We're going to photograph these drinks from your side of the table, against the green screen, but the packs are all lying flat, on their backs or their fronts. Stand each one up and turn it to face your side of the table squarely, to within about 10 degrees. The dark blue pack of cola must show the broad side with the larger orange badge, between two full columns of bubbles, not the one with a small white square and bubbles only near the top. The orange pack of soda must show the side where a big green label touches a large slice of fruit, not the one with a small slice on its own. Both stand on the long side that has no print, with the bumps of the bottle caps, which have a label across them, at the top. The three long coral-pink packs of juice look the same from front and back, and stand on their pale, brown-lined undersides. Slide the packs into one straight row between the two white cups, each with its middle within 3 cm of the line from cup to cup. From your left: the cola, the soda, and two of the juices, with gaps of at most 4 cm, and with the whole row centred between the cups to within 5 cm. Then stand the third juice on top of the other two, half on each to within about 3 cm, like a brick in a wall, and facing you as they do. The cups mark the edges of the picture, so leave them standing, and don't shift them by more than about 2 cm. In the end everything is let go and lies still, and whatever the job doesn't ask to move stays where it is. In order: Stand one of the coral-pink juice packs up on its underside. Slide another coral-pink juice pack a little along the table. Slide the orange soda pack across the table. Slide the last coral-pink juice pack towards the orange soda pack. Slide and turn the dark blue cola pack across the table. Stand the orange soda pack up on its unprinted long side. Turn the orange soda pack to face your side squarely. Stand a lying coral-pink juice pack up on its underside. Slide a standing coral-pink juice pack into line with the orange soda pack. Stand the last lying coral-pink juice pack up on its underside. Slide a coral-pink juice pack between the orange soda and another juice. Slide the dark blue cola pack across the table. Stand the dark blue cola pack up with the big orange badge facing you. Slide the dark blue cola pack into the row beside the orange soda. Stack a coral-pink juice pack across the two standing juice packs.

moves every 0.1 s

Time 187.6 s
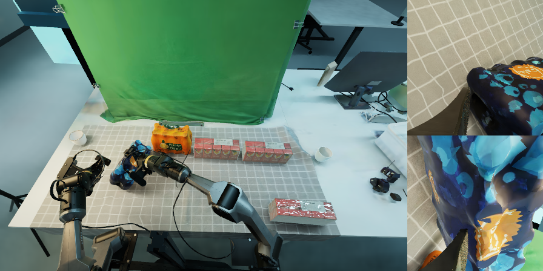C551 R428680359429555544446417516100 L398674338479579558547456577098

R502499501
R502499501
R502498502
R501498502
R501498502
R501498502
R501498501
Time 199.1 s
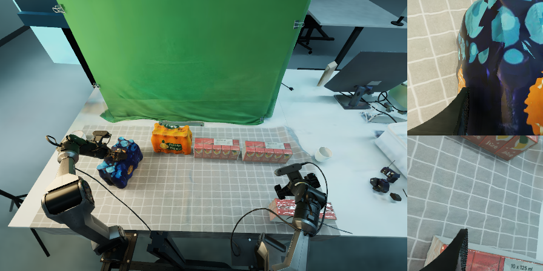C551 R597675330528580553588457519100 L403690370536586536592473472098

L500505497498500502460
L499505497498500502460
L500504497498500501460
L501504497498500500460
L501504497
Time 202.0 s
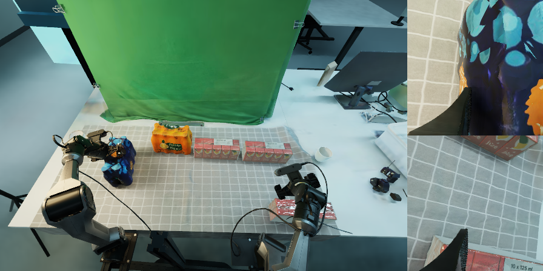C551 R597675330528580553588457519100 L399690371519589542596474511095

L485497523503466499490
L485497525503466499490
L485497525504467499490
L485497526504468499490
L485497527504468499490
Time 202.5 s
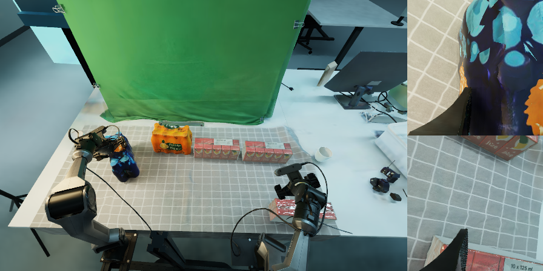C551 R597675330528580553588457519100 L399690377501589545584475548095

L486497528504469499490
L487497528504469499490
L489497528504470499490
L491497528503471499490
L493497527503471499490
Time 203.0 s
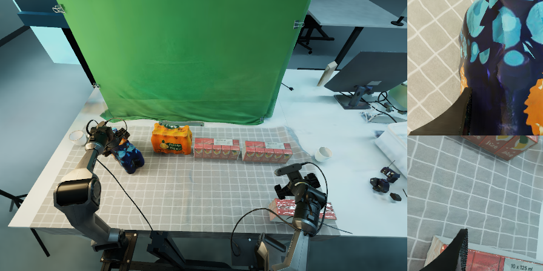C551 R597675330528580553588457519100 L398690386483589542563476574094

L494497526503472499490
L495498519503480498490
L496498518503482498490
L497498517502484498490
L498497518502483498490
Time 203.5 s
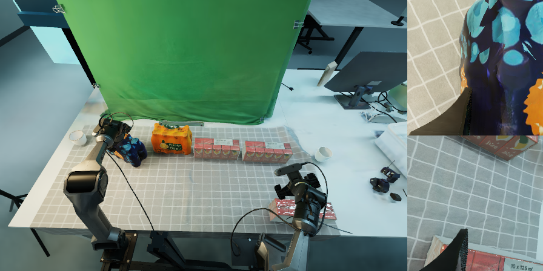C551 R597675330528580553588457519100 L399689391472589537543477587094

L498498514503487498490
L498498513503489498490
L499498513503489498490
L500497514503488497490
L500497515503488497490
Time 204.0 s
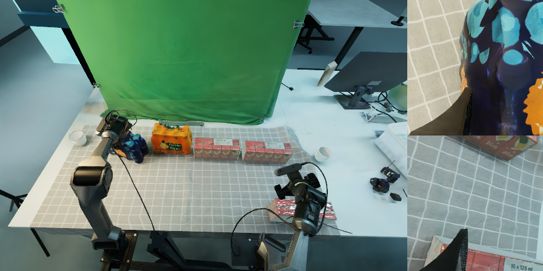C551 R597675330528580553588457519100 L399689394467588533531477592094

L500498513503490497490
L500498510503493498490
L500498508503496498490
L499498507503497497490
L499498507503497497490
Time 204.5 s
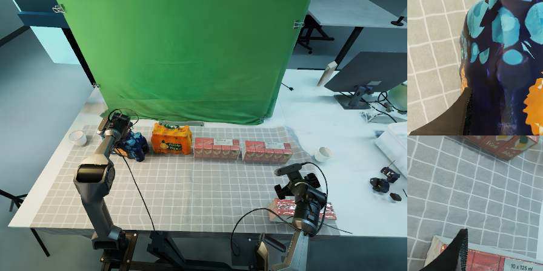C551 R597675330528580553588457519100 L399690396465588531526478594094

L499498507503497497490
L499498506503498497490
L499498505503499498490
L499498505503499498490
L499498505503499498490
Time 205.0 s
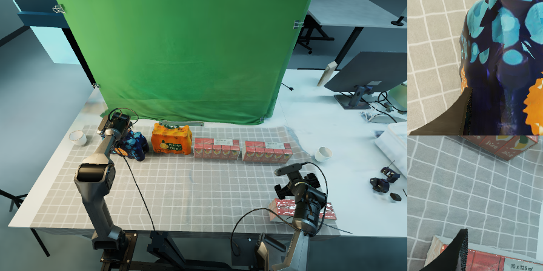C551 R597675330528580553588457519100 L399690396465588530525478594094

L499498505503499498490
L500498505502499498490
L500498505502499498490
L500498504
L500498504
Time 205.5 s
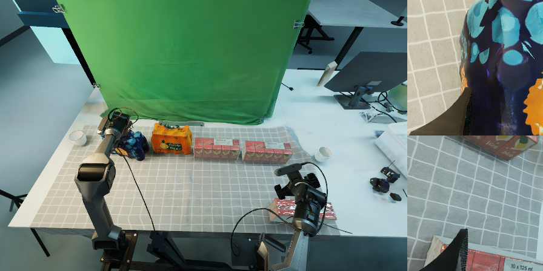C551 R597675330528580553588457519100 L399690396465589530524477594094

L500498504
L499498503
L500498503
L500498503
L499498503
L499498503
L499498503
L500498503
L500498503
L501498507503496500490
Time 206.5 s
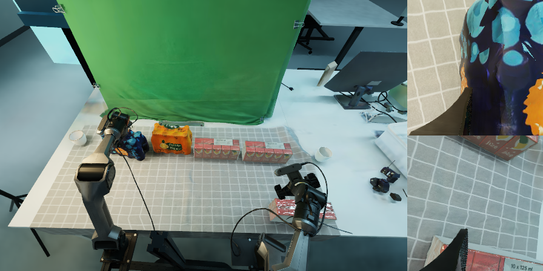C551 R597675330528580553588457519100 L399690396466589530523477595094

L502498511504492501490
L503498513505489501490
L504498512505490501490
L505498512507490501490
L507498513508489501490
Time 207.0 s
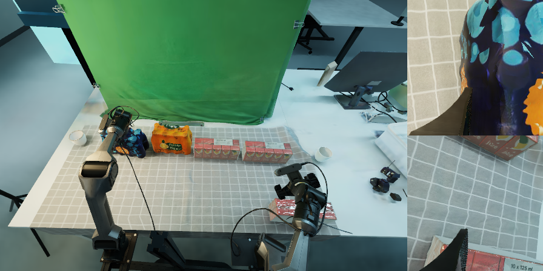C551 R597675330528580553588457519100 L399690398461588527513476596094

L508498515510489501490
L509498515510490500490
L509498514510492499490
L510498513509495498490
L510499512508496498490
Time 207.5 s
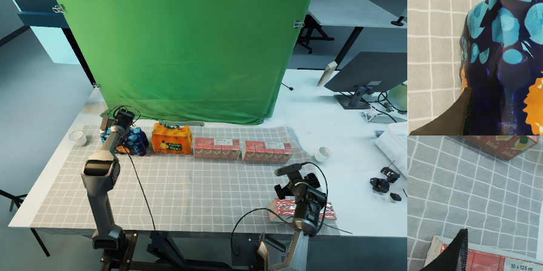C551 R597675330528580553588457519100 L398689399457587526506474596094

L510499512508497498490
L511498512508497498490
L511498512508497498490
L511499512508498498490
L510498512508498498490
L510498512508498498490
L511499512508498498490
L511499512508498498490
L511499512508498498490
L511499512508498498490
L514498513508498498490
L516499514507498498490
L518499515507498498490
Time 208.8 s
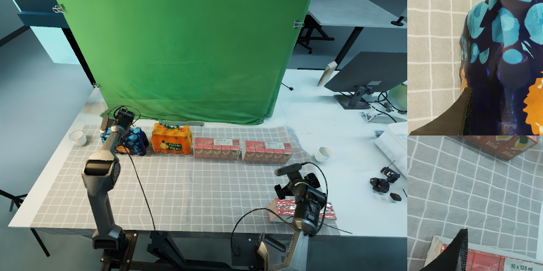C551 R597675330528580553588457519100 L398689399457587526506474596094

L518498515508498498490
L518498514508498498490
L518498514508498498490
L518498514508498497490
L518498514508498497490
L518498513508498497490
L518498513508498497490
L518498513508498497490
L518498513508498497490
L518498513508498497490
L518498513508498497490
L517498513508498497490
L518498513508498497490
L518498513508498497490
L500500500500500500490
hold
L502500501
L503500502
L509500504502500499490
L514500507503500499490
L514499507503500499490
L517499509504500499490
L519499510505499499490
L521499511506499498490
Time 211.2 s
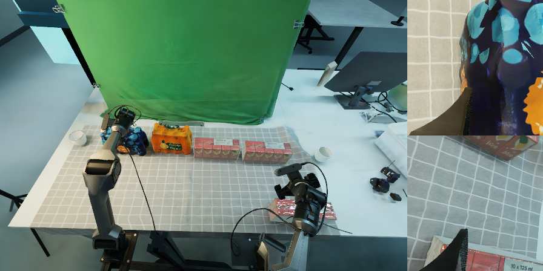C551 R597675330528580553588457519100 L398690400456586525506475597094

L521499511506499498490
L523499512507498498490
L526498513507498497490
L528498514508498497490
L530498515509498496490
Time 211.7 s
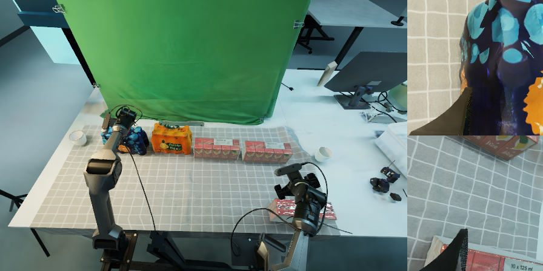C551 R597675330528580553588457519100 L399689401455586526507474596094

L529499513508498496490
L528499512508498496490
L528499512508498495490
L528498512508498495490
L528498511508498495490
L528498511508498495490
L528499511508498495490
L528498511508498495490
L528498511508498495490
L528498511508498495490
L528499511508498495490
L528498511508498495490
L528498511508498495490
L500500500500500500490
hold
L503500501
L505500501
L505500501
L508500503504500497490
L511499504508499494490
L511496502508500494514
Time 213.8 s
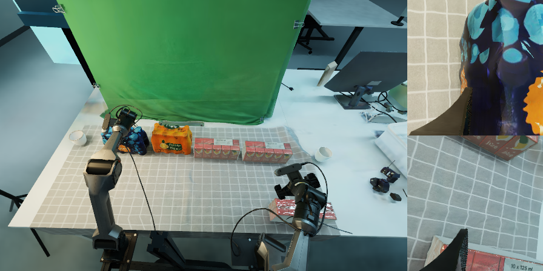C551 R597675330528580553588457519100 L399689401455585527507473596094

L511493501507501495506
L510487501506501496505
L509483494503502498500
L509484494501503500500
L510485494501504501500
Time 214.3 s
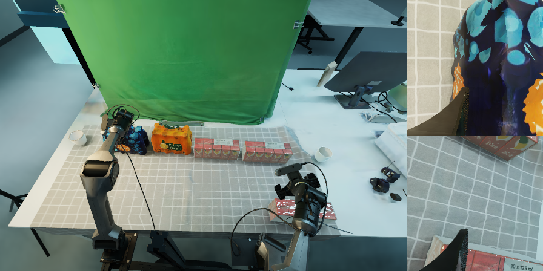C551 R597675330528580553588457519100 L399688402459585533503465594099

L509486493500503501500
L509487493499504501500
L508489493498504501500
L508489493498504502500
L507491493498503502500
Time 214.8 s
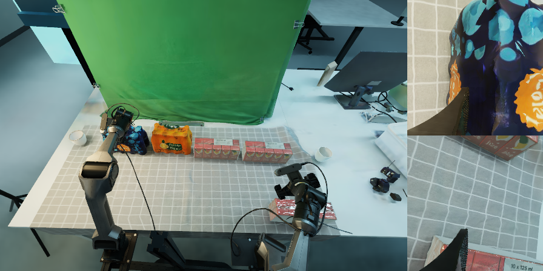C551 R597675330528580553588457519100 L400685402460585536504463593099

L505496494497502502500
L501500494497501501500
L498502496
L498501498
L498501499
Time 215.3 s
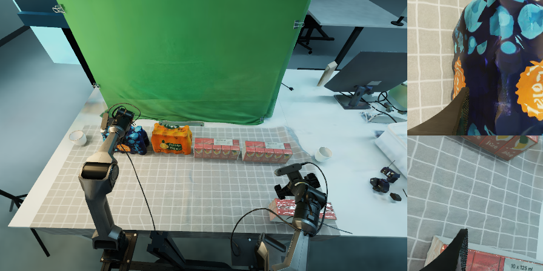C551 R597675330528580553588457519100 L401685401460585534506465593099

hold
R505505498500511507500 L499488497503499501500
R511509495499521514500 L499475496506499501500
R515512492499530520500 L498463494509499502500
R516513491498533521500 L497457492510500502500
R515513491499535522500 L492465475506504500500
